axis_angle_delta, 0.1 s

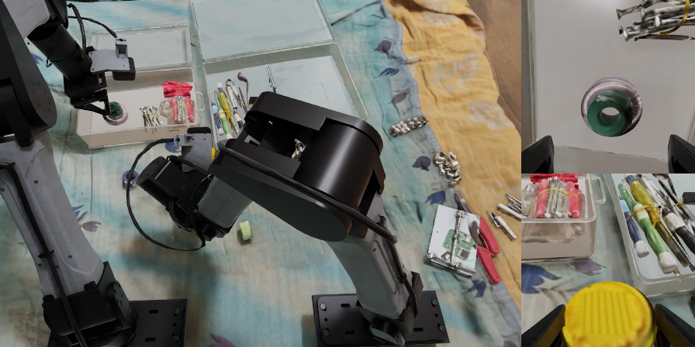R 322 93 47, 89 1 -45, 3 -100 2, 55. L 456 310 88, 13 -11 -99, -96 -26 -10, 73. Camera -61 -4 638, 50 -3 -87, -3 -100 2

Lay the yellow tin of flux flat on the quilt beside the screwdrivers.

right position: -0.2 0.2 0.1; rotation: 0.78 -0.61 -0.17 5.9; gripper: 1.5
left gripper: 7.3
